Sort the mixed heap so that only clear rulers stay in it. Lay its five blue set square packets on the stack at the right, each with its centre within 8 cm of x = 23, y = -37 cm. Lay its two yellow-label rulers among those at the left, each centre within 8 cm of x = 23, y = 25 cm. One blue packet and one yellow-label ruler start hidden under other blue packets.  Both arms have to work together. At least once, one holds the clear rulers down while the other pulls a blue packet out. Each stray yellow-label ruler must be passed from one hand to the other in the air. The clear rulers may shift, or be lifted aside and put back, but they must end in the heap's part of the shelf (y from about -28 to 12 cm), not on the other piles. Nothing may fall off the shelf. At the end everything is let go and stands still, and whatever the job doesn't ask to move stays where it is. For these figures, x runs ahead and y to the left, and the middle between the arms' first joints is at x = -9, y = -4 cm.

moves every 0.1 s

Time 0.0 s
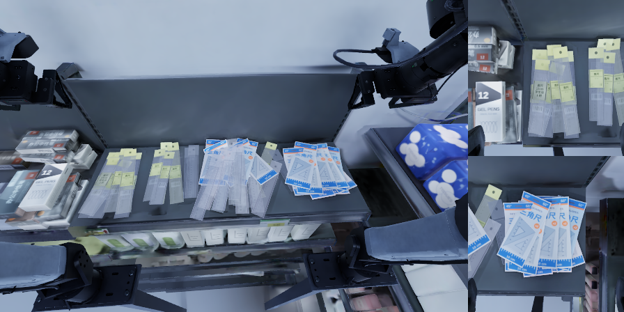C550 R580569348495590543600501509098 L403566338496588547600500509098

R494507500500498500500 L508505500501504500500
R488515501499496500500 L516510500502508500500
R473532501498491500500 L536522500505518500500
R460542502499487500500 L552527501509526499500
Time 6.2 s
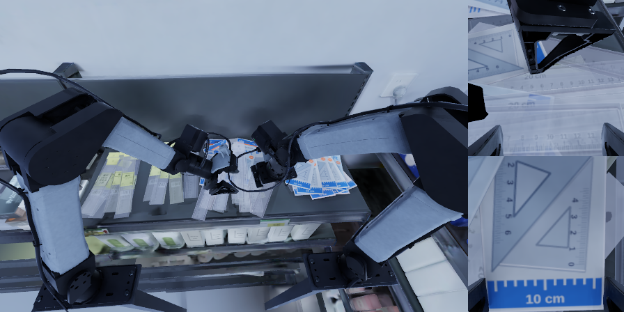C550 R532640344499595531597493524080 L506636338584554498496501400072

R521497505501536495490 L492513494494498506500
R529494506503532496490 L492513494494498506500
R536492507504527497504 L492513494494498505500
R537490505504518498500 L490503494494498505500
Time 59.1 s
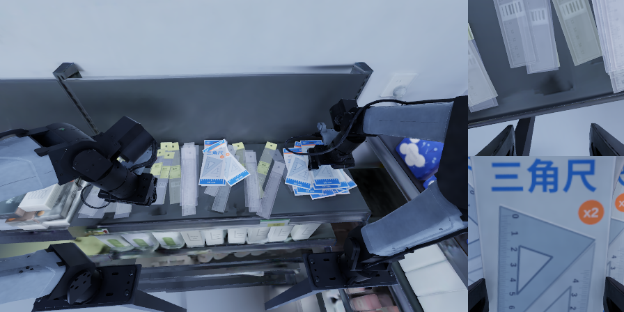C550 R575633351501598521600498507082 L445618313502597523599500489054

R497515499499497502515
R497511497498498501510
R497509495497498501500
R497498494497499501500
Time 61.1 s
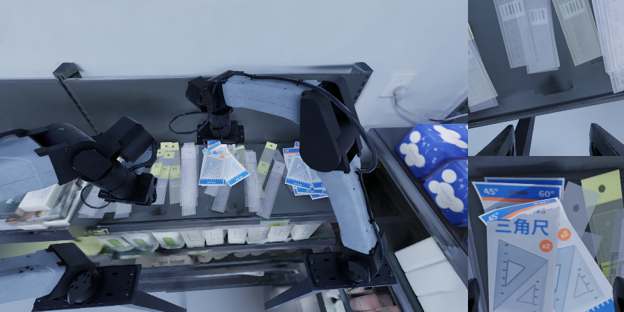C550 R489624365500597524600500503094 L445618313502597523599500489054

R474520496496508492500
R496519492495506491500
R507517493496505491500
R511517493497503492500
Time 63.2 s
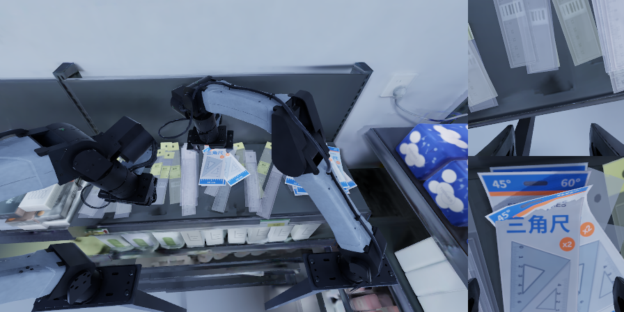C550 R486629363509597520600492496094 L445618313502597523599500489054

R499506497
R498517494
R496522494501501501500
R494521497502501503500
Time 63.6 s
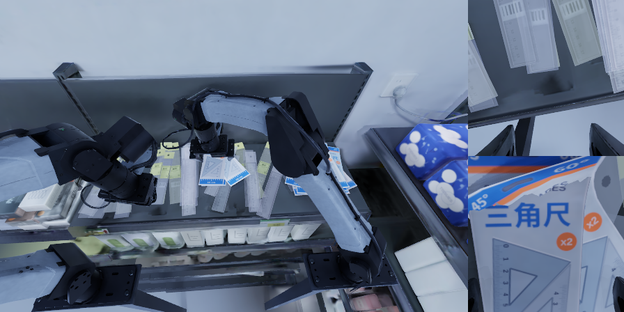C550 R487637360513598517599488497094 L445618313502597523599500489054

R492517502504501504500
R492511505504501505500
R494509505503501504500
R494510505503501503500
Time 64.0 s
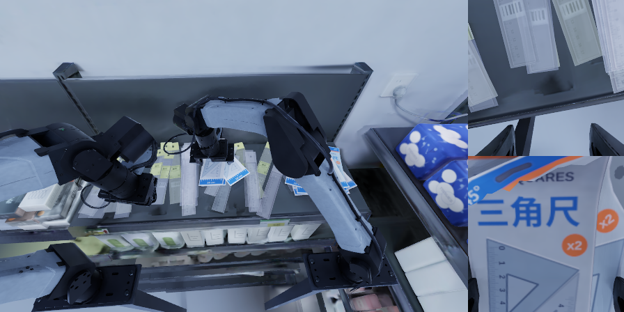C550 R487640360511598519599489497094 L445618313502597523599500489054

R494511504502501503500
R494511504502501503500
R494511504502501503500
R494511505502501502494
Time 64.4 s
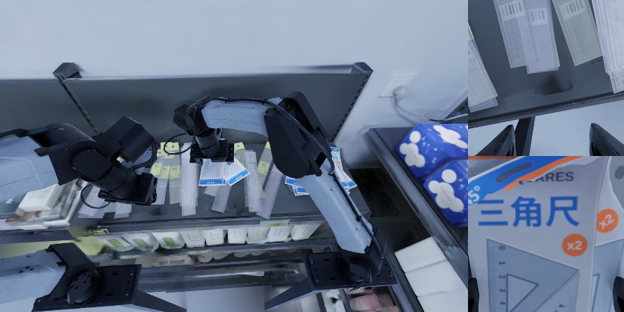C550 R487640360511598519599490496093 L445618313502597523599500489054

R494511504501501502494
R495512504501501502491
R498512503500501501494
R500511502500501500491
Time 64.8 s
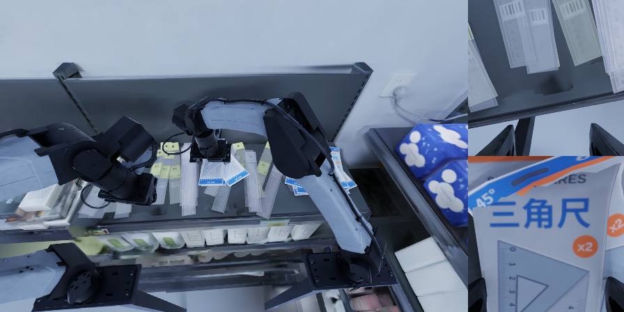C550 R485640360509597521600492496082 L445618313502597523599500489054

R501510501499501500494
R502504500499501499493
R502498499499501499495
R505485497
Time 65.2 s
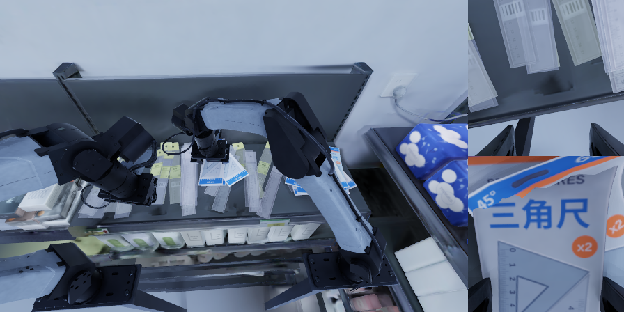C550 R485640361509597522600492496075 L445618313502597523599500489054

R509472496499500500500
R522463493499499502500
R536454490499498503500
R552453487499497504500
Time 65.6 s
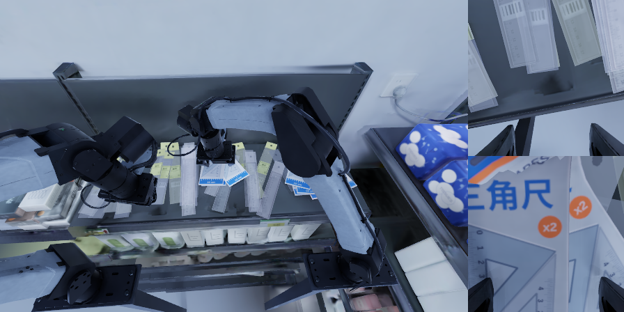C550 R493638357511598519599489496074 L445618313502597523599500489054

R556455493501496507500
R555463496503495509500
R550470496503493510500
R534474498503493509500
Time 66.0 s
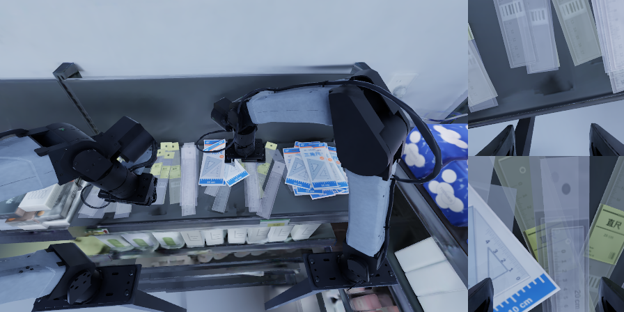C550 R515632353509598517599491495074 L445618313502597523599500489054

R521476501504493509500
R505478504504493508500
R498480502503494506500
R494480503503495506500
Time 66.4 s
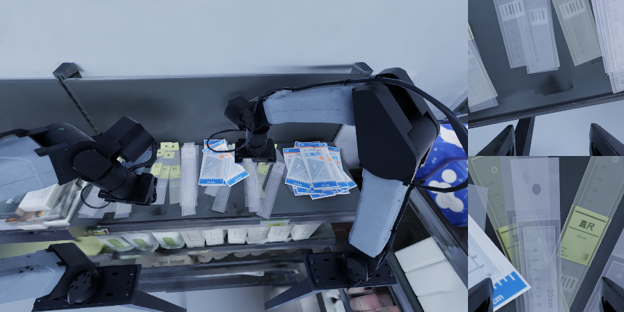C550 R519631353506598518600494498074 L445618313502597523599500489054

R495480502503496505500
R496480502502497505500
R497480501502497504500
R497482500502498504500
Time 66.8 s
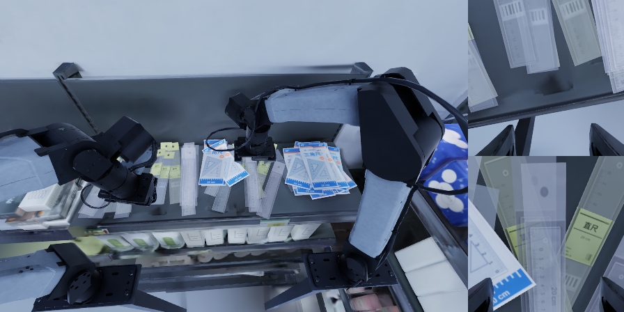C550 R518629353503598520600497500074 L445618313502597523599500489054

R498487501502499503500
R499493501
hold
hold
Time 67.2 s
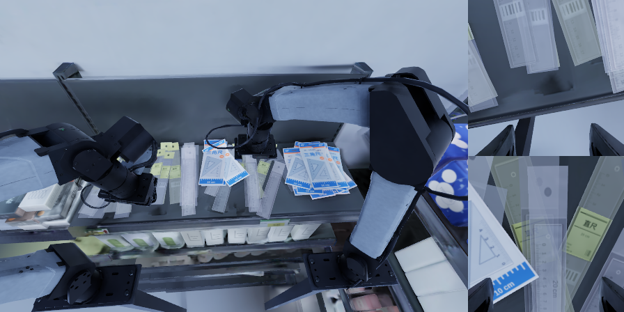C550 R518626353501598521600499501074 L445618313502597523599500489054

hold
hold
hold
hold
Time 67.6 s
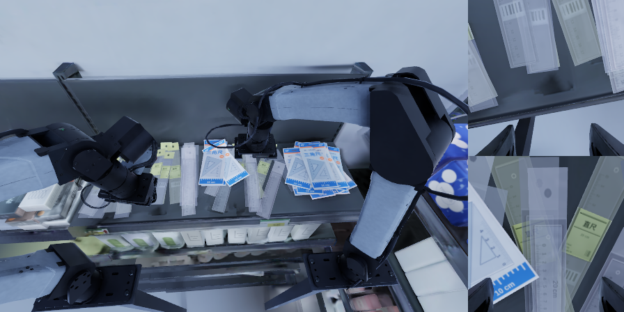C550 R518626353501598521600499501074 L445618313502597523599500489054

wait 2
R491501503500500499500
R482501505500501498500
R460503512499501496512
R444510513498502493512
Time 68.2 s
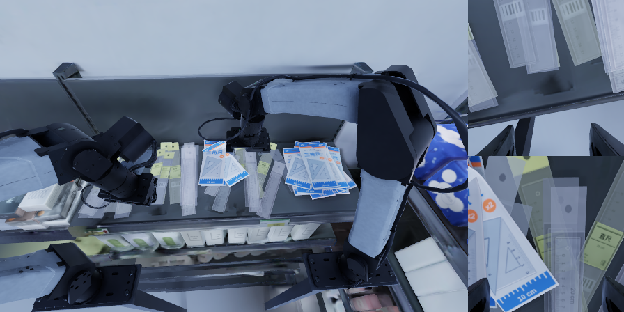C550 R509623358500597523600500502082 L445618313502597523599500489054

R435515513498503491516
R437518510497505489509
R458517506497505489508
R476517501497505489500
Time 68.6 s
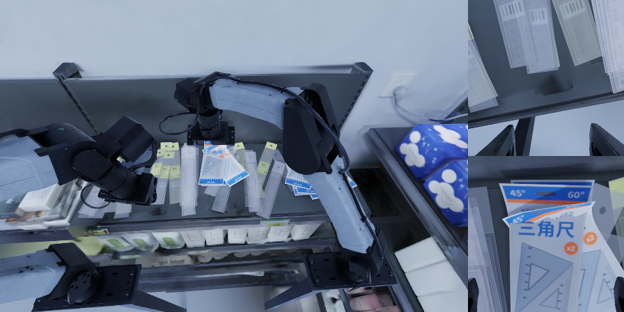C550 R484625365501597524600499502097 L445618313502597523599500489054

R501515494496505489500
R509513493496504490500
R511513492497503491500
R508513494498502493500
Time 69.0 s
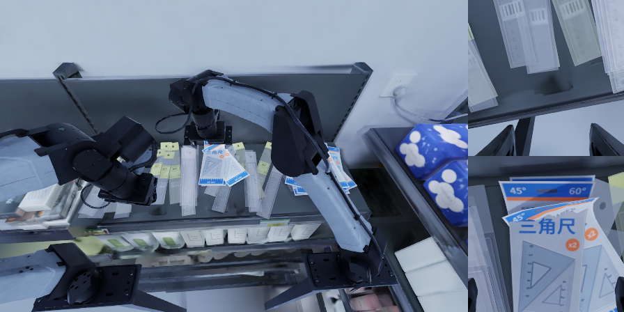C550 R484625365506597522600494499097 L445618313502597523599500489054

R506515495499502494500
R505515496499502494500
R504514496499501495500
R502511496499500496500
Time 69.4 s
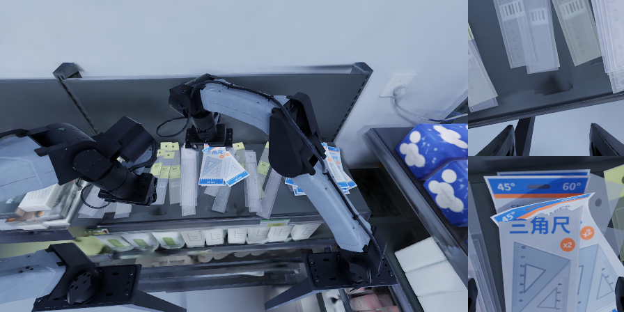C550 R485628364510597521599490498097 L445618313502597523599500489054

R501505497
hold
hold
hold
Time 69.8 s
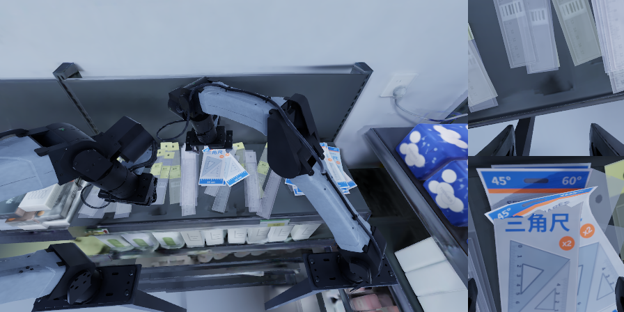C550 R485629363512597521599488498097 L445618313502597523599500489054

R500498501
R499497501
R499497501
R499497501
R499497501
R499497501
R499497501
R500502500
R500506499
R500517497500501500500
R499522496
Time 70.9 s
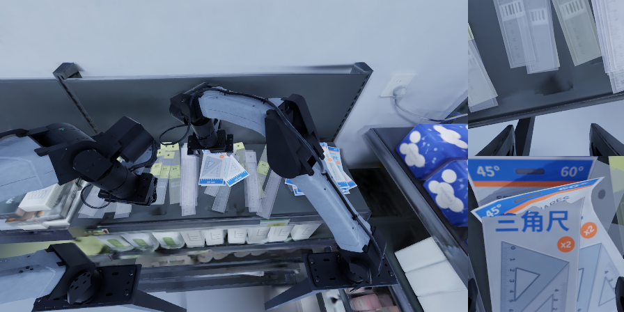C550 R487634362514597519599486498097 L445618313502597523599500489054

R497521496502502502500
R495519497502502502500
R493510501503501504500
R494510501502501503500
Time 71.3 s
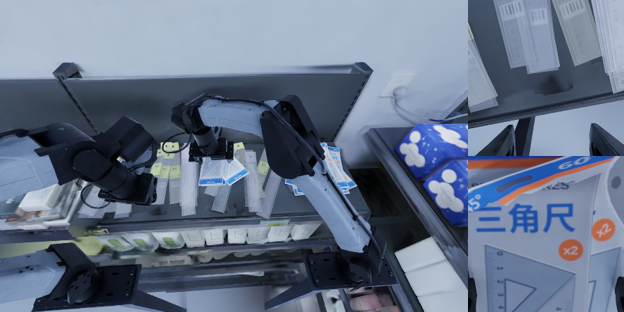C550 R487640361515597519599486497097 L445618313502597523599500489054

R496511500
R496512500
R496512500
R497512500
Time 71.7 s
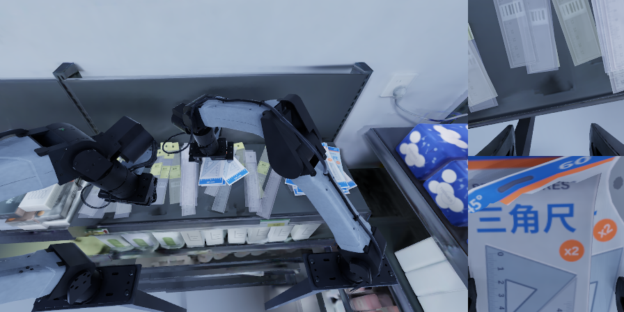C550 R487640361514597520599487497097 L445618313502597523599500489054

R497512500500501501491
R497512500500501501491
R499512499500501500489
R501512499500501500494
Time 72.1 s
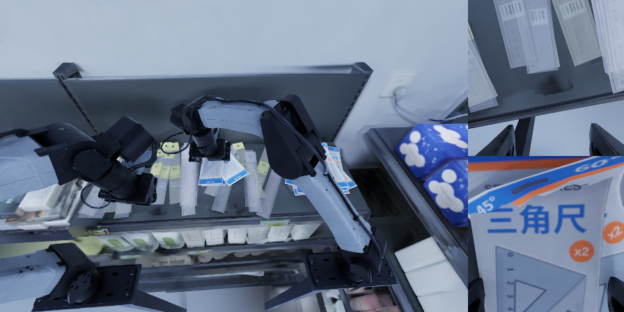C550 R485640361512597521599489497085 L445618313502597523599500489054

R503511499499501499491
R504510498499501498493
R504505498498500498493
R504499496498500498495
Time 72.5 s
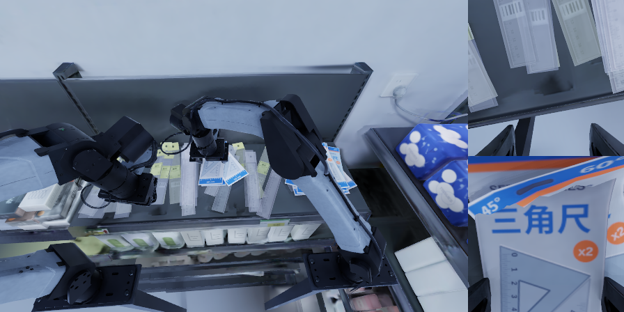C550 R485640362511597522599490496076 L445618313502597523599500489054

R507486495
R509473493
R524464490498499501500
R537454487498498503500
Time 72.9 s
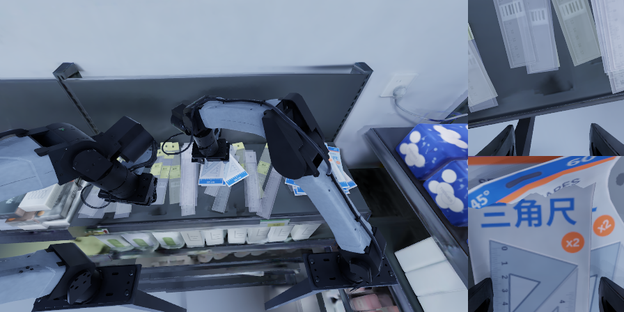C550 R489639359514597520599487496074 L445618313502597523599500489054

R551455486499497506500
R552457494502496510500
R551467496503495511500
R546476497503493512500
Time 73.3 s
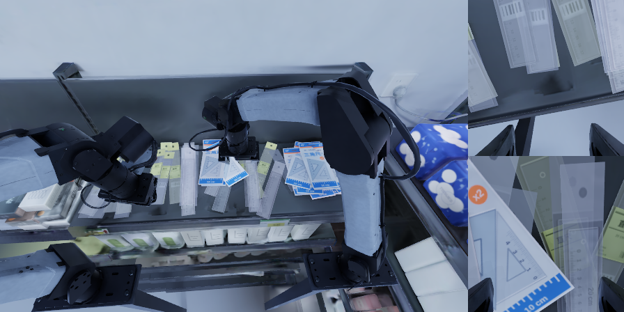C550 R511631354512598518599489495074 L445618313502597523599500489054

R531481499503493511500
R518482501504493510500
R501482505504493509500
R494484504504494507500
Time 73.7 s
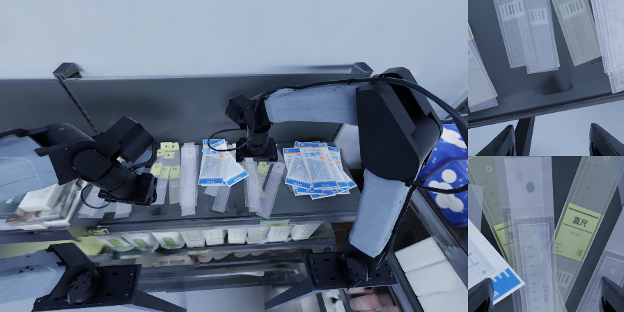C550 R520630353507598518600493497074 L445618313502597523599500489054

R492484504503495506500
R493485503503496505500
R494485502502496505500
R494485501502497505500
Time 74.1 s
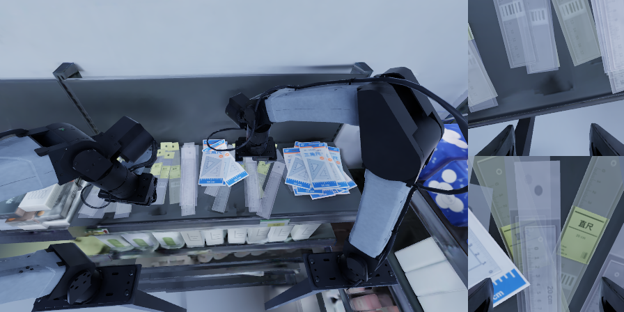C550 R519629353505598519600495500074 L445618313502597523599500489054

R495486501502497504500
R497490501502498503500
R498495501
hold
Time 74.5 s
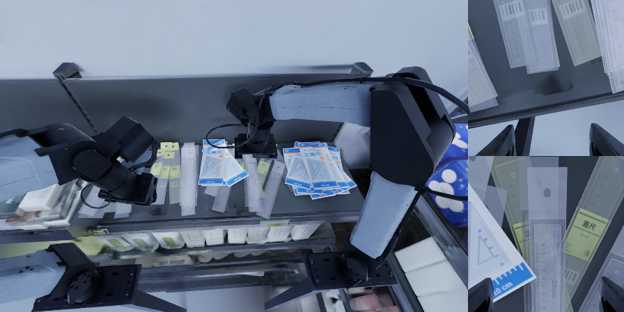C550 R518626353501598521600499502074 L445618313502597523599500489054

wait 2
R491500504500501499500
R482500506500501498500
R460501514500502496512
R442507516499502493512
